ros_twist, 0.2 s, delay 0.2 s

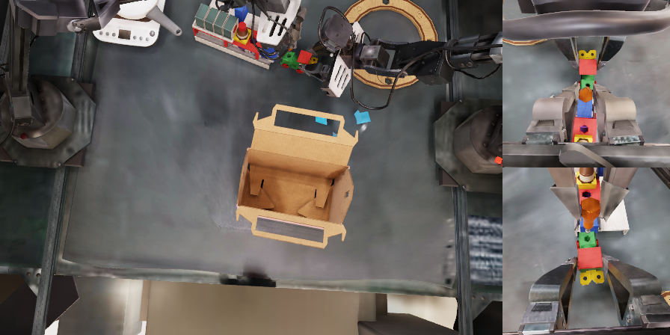R 157 -81 70, 26 74 -62, 94 -35 -1, 27. L 168 -47 127, -6 -26 -96, -96 29 -2, 15. Camera -259 20 928, 20 0 -98, 6 -100 1

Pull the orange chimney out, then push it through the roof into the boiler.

right_twist: {linear: {x: 0.000, y: 0.001, z: 0.002}, angular: {x: 0.00, y: 0.00, z: 0.00}}
right_gripper: {position: 0.000}
left_twist: {linear: {x: 0.019, y: 0.033, z: 0.053}, angular: {x: 0.03, y: 0.03, z: -0.01}}
left_gripper: {position: 0.000}
